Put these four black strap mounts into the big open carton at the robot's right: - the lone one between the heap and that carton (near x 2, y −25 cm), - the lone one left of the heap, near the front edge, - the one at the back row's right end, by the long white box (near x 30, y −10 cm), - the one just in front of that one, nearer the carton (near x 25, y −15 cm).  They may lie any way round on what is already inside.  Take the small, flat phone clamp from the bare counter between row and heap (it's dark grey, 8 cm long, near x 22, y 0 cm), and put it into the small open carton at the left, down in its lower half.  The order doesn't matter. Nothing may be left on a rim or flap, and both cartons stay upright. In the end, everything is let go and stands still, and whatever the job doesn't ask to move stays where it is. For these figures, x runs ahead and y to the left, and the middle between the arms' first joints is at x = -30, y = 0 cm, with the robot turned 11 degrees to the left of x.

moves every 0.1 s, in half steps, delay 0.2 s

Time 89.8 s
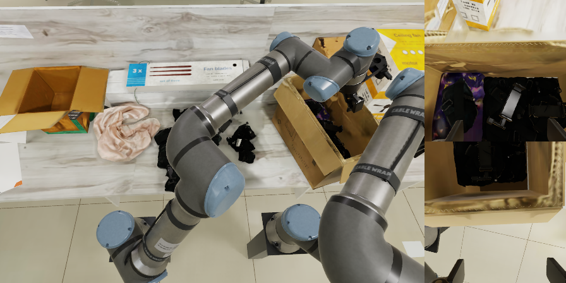C560 R650668331494599492596508525088 L615666389533593517537504407088

L224532610483450520500
L290526577486462514500
L233536572482452519500
L295530549486464514500
L246540539482456516500
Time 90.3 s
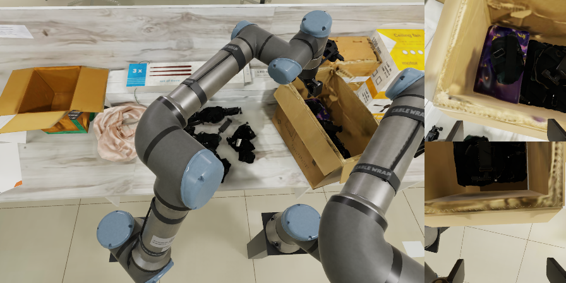C560 R650668331494599492596508525088 L579669406521596516556502417088

L224546524480452517500
L275540512485460513500
L284540501485460513500
L332534492487468510500
L383526491490478507500
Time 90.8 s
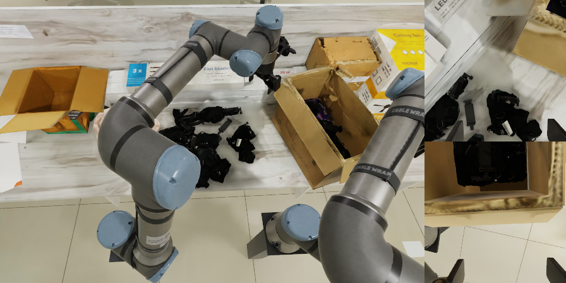C560 R650668331494599492596508525088 L543675411510599511573500432088

L426518492493486504500
L460510495497492503500
L480506497
L490504499
L494502500
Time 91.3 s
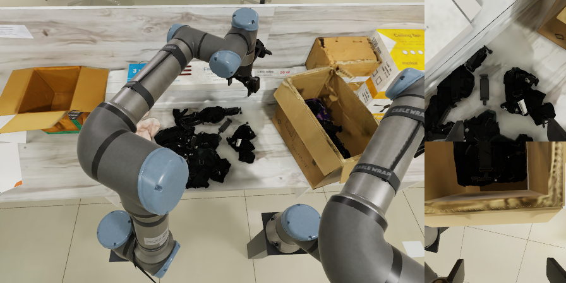C560 R650668331494599492596508525088 L528678410506599508579500439088

hold
hold
hold
hold
hold
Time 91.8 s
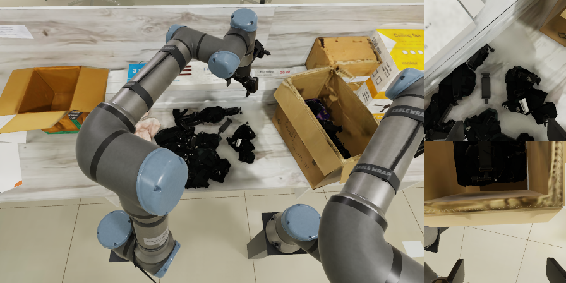C560 R650668331494599492596508525088 L528678410506599508580500440088

hold
L499526504
L489592517496500501500
L475682529492500506500
L455768529489500509500
L459732522490500507500
L445760508489500509500
L439750491489500509500
L450694488490500507500
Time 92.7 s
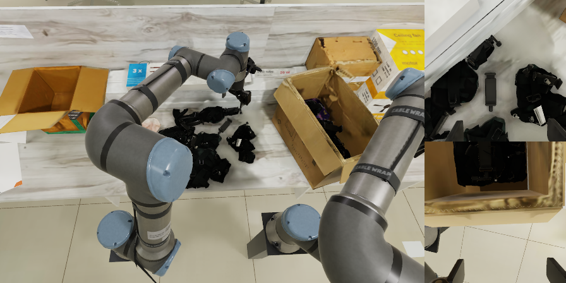C560 R650668331494599492596508525088 L523707414503600505580500440088

L457658483492500506500
L472602486494500503500
L482562490
L489534494
L494518497
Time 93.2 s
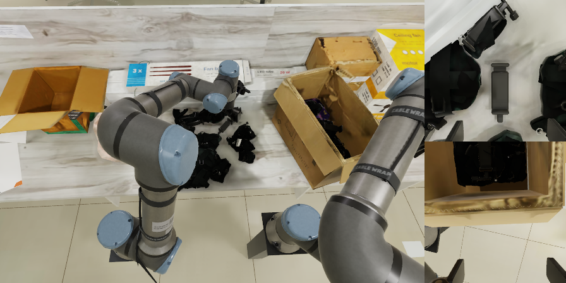C560 R650668331494599492596508525088 L517732412500600500580500440088

L499510499
L500506500
hold
hold
hold
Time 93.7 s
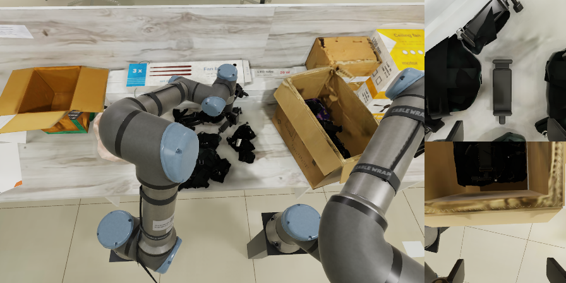C560 R650668331494599492596508525088 L516735412500600500580500440088

hold
L500496500
L500496500
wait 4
L501508501500500500460
L501520501500500500460
L501530501500500500460
L500532500
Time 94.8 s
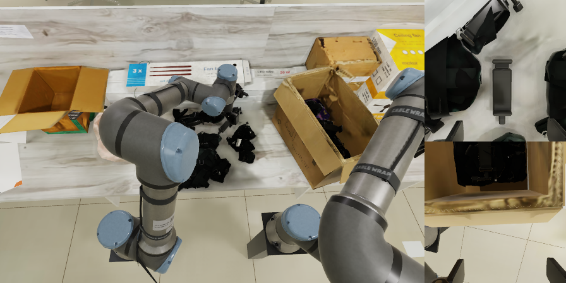C560 R650668331494599492596508525088 L516735412500600500580500440088

L499536499500502500464
L499534499500502500479
L499534499500502500492
L499534499
L499532499
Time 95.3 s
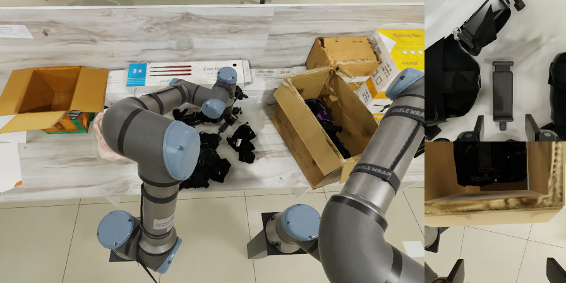C560 R650668331494599492596508525088 L516739412500600500580500439046

L499530499
L499528499
L499524499
L499522499
L499522499
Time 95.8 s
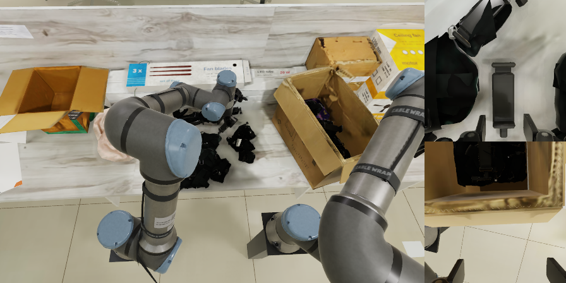C560 R650668331494599492596508525088 L516742412500600500579500439044

L499520499
L499520499
L499518499
L499516499
L499516499
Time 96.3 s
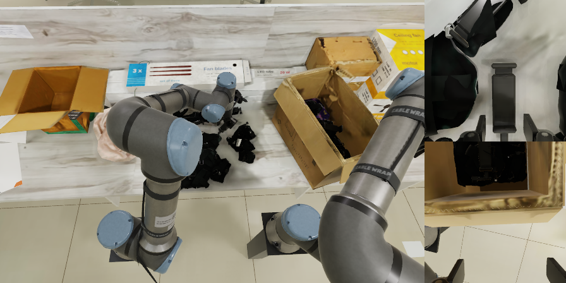C560 R650668331494599492596508525088 L516745412500600500579500439044

L499514499
L499514499
L499514499
L500514497
L500514497
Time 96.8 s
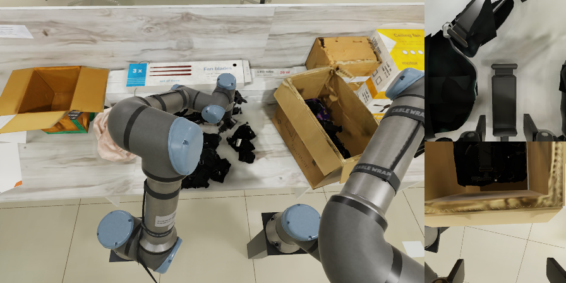C560 R650668331494599492596508525088 L516746412500600500579500439044

L500514497
L500514497
L500514497
L499512499
L497510497
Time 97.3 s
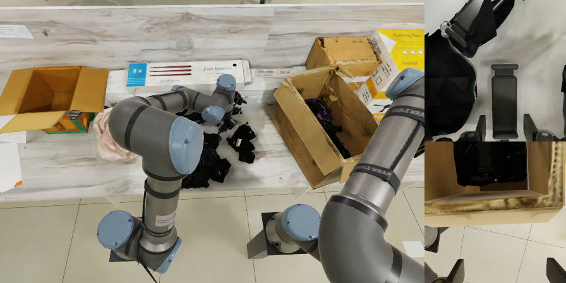C560 R650668331494599492596508525088 L516747412500600500579500439044

L497510497
L499508496
L499508499
L499506499
L499506499
L499506499
L499506499
L499506499
L499504499
L499504499
hold
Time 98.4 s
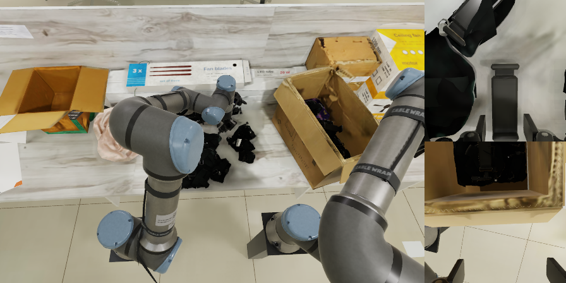C560 R650668331494599492596508525088 L516748412500600500579500439044

hold
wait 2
L501500499500500500460
L501498499500500500460
L500498500500500500460
hold
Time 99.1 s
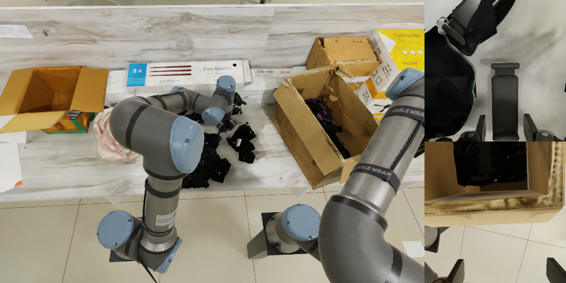C560 R650668331494599492596508525088 L516749412500600500579500439044

L500498500500500500464
L500498500500500500473
L500498500500500500473
L501498499500500500473
L494476503500496500490
